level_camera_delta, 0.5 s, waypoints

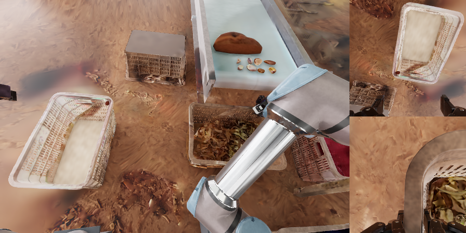R 568 837 566, -1 96 26, 0 26 -96, 32. L -411 339 238, -5 87 48, -99 2 -13, 88. Camera 1102, 6 86 51, 100 -6 0

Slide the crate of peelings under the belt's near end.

R512492514508501499468
